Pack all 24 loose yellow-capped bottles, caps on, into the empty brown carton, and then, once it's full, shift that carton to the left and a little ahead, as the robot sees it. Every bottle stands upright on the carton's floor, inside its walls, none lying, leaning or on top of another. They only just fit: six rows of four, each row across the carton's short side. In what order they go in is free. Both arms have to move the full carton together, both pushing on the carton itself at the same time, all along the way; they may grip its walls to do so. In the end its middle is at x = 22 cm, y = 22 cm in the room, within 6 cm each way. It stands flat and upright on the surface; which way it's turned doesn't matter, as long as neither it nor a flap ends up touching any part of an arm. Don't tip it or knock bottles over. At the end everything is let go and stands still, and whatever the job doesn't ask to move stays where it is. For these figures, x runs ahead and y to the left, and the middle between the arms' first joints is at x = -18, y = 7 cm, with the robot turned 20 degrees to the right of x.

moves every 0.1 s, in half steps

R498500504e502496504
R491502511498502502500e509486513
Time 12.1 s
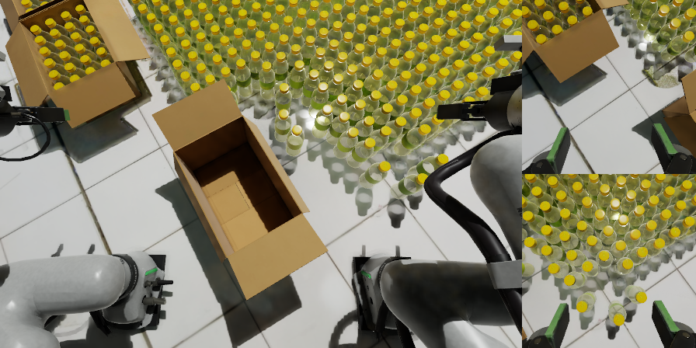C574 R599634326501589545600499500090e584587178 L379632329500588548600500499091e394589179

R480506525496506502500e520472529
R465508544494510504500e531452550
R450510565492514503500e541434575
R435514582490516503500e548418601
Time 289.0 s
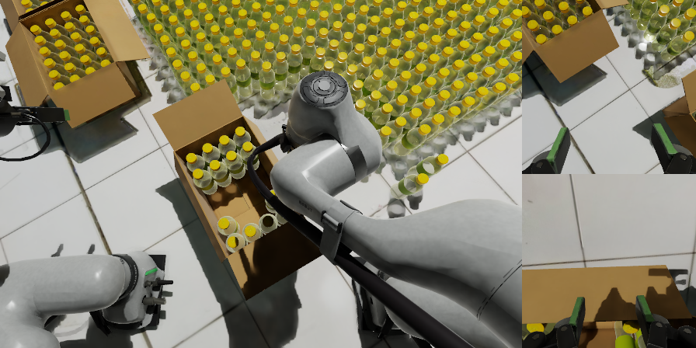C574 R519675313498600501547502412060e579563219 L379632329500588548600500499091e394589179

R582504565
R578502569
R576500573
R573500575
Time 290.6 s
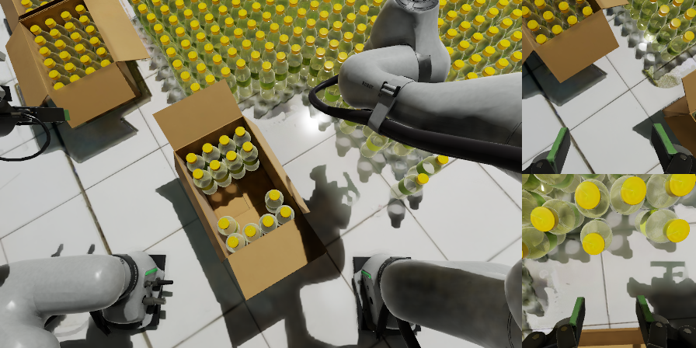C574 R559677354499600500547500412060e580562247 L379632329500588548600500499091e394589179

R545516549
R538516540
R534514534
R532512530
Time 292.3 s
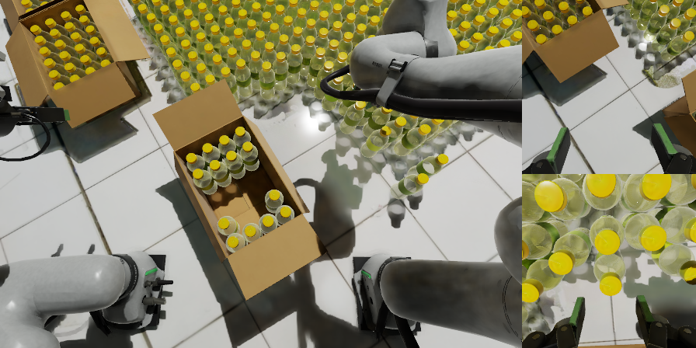C574 R568681364499600499548500412060e582564258 L379632329500588548600500499091e394589179

R508502503
R504502500
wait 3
R500514502
R500528504
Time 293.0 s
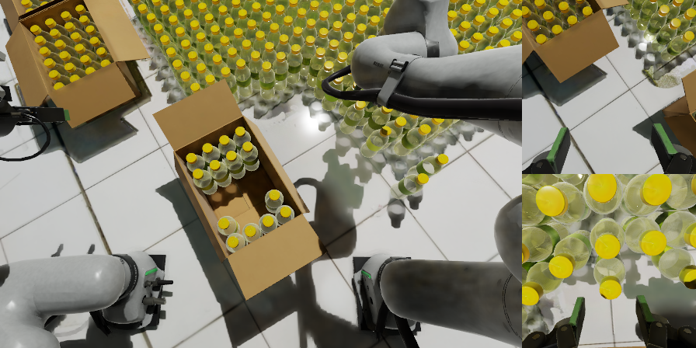C574 R569682365499600500549500413060e582564258 L379632329500588548600500499091e394589179

R498538504
R498544500
R498540498
R500536496
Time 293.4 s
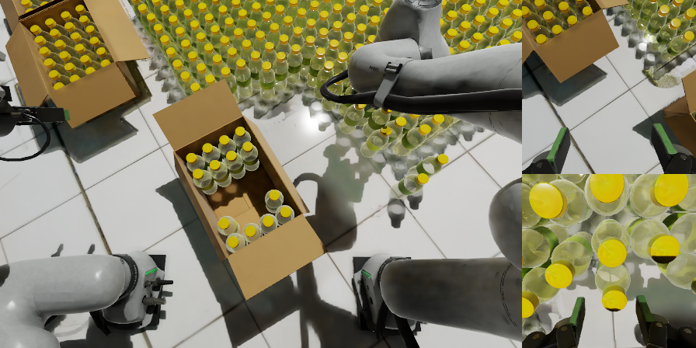C574 R568688366499600500549500413060e582565262 L379632329500588548600500499091e394589179

R500530494
R501526492
R501522490
R499518490
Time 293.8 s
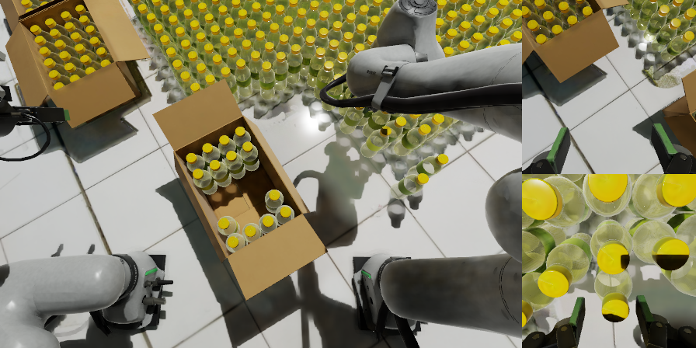C574 R569692366499600499549500413060e583566264 L379632329500588548600500499091e394589179

R499512490
R499508492
R499504492500502498460
R499504492500502498460
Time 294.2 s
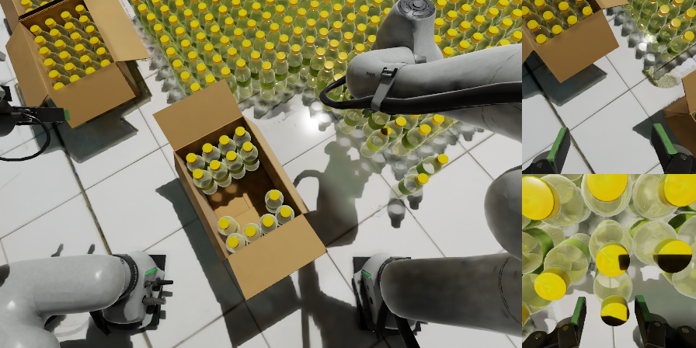C574 R569693365499600499550500413053e583566265 L379632329500588548600500499091e394589179

R499502492500502498460
R499502492500502500460
R499502492500504500461
R498500494500504500470
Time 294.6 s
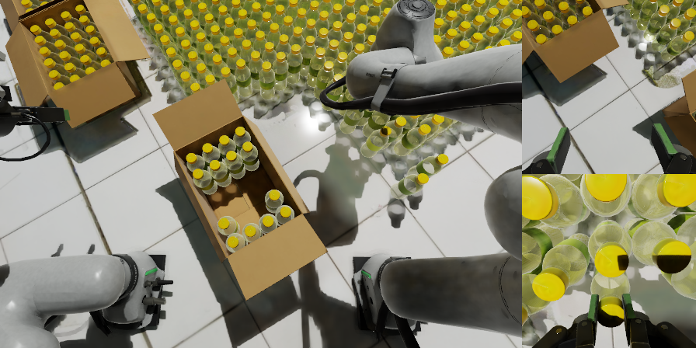C574 R569693365499600499550500413030e583566265 L379632329500588548600500499091e394589179

R498500494500504500470
R498500494500502500470
R498500494
R498500494
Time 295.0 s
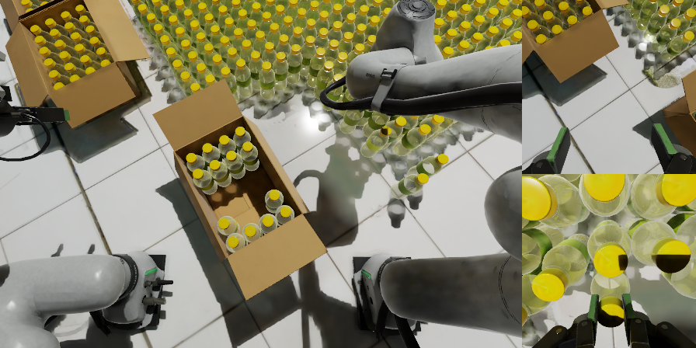C574 R569693365499600500549500413030e583566264 L379632329500588548600500499091e394589179

R498500494
R496500496
R493482492
R491464489
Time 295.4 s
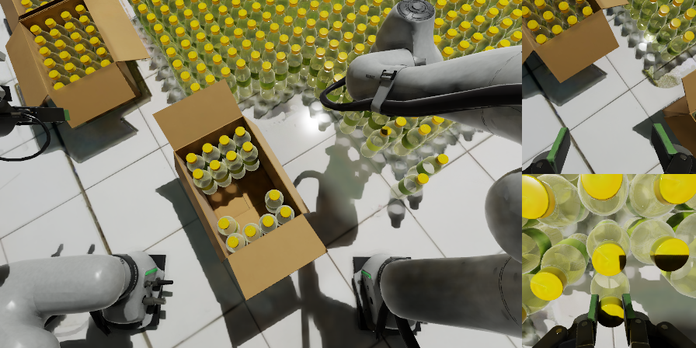C574 R568693364499600500549500413030e582566263 L379632329500588548600500499091e394589179

R477436479
R466410468
R445382448
R428364431
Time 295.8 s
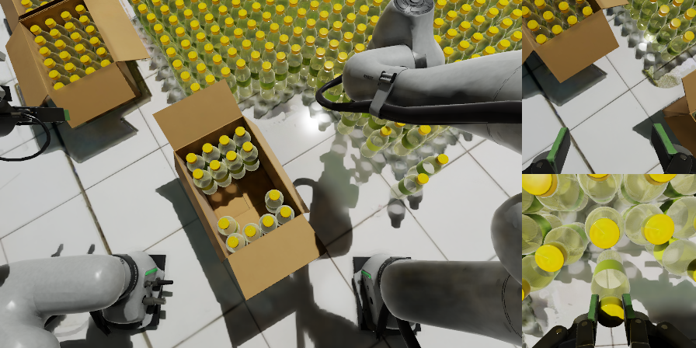C574 R564685360500600499549499413030e581564257 L379632329500588548600500499091e394589179

R413362416
R434394432
R434402428
R431404423
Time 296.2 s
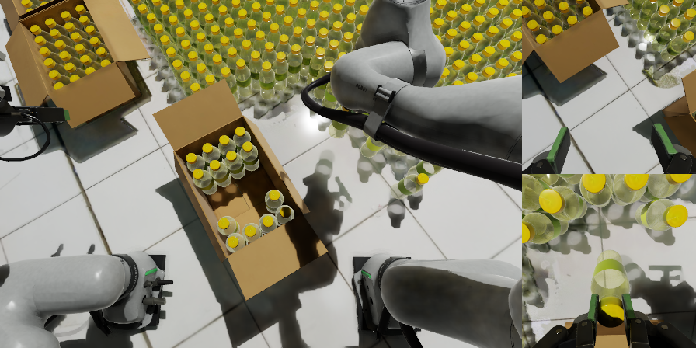C574 R552671350500600500549500413030e580562242 L379632329500588548600500499091e394589179

R419394415
R407382410
R406376406
R406374406
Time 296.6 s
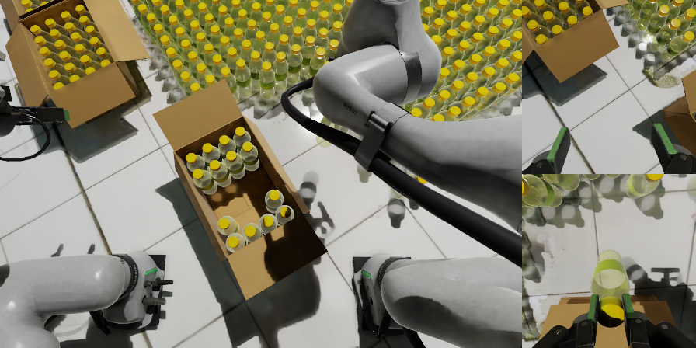C574 R539658337500600499549499413030e580562229 L379632329500588548600500499091e394589179

R406374406
R404372410
R401374412
R399374411
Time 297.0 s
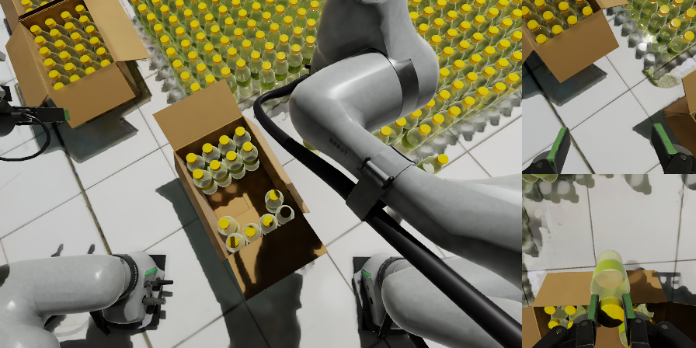C574 R526643324500600500549500413030e581564218 L379632329500588548600500499091e394589179

R397376411
R407392420
R416408431
R422440435
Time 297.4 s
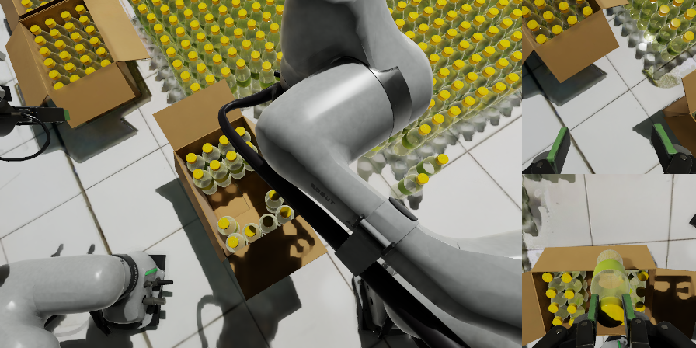C574 R513631312500600501549501413030e582565213 L379632329500588548600500499091e394589179

R424464437
R422484435
R420494433
R420498433
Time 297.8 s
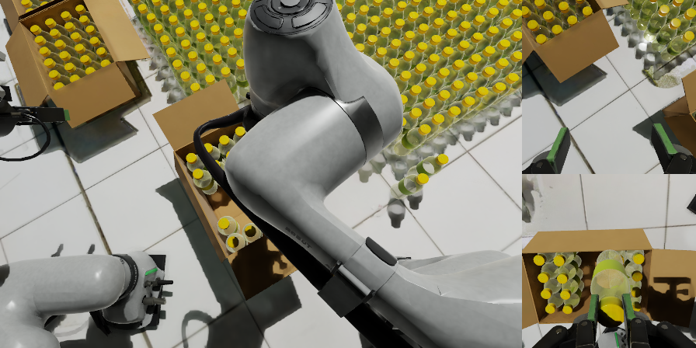C574 R504632302500600500548500412030e582566211 L379632329500588548600500499091e394589179

R420500435
R418504437
R416506439
R415508443
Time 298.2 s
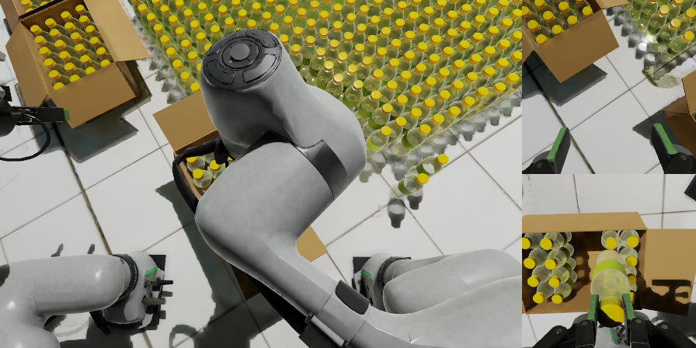C574 R494635292501600500548499412030e581566210 L379632329500588548600500499091e394589179

R421506449
R430504460
R440500468
R446498475
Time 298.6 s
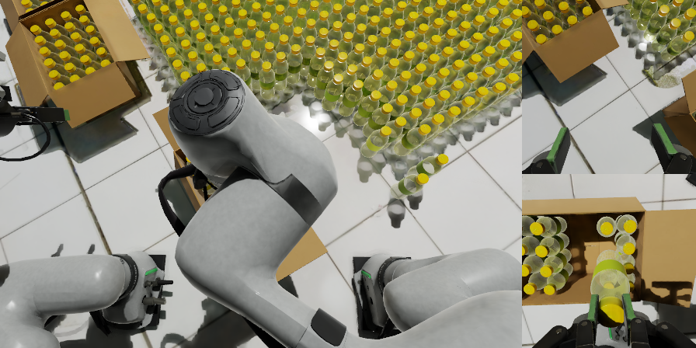C574 R487638285502600501548500412030e580566210 L379632329500588548600500499091e394589179

R451494479
R455492481
R457492485
R461494487
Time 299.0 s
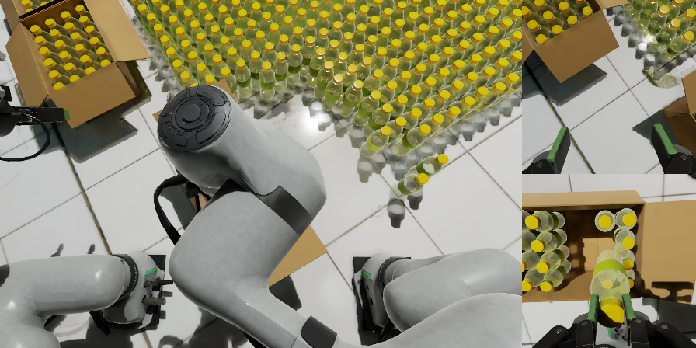C574 R485640283502600501548500412030e579566211 L379632329500588548600500499091e394589179

R461494487
R463496488
R465494488
R469492490
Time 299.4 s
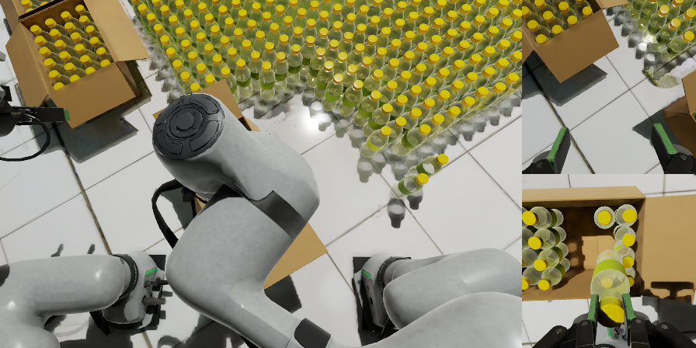C574 R483642282502600501548500412030e579566211 L379632329500588548600500499091e394589179

R470488492
R472486494
R474484496
R474484496
R474484496
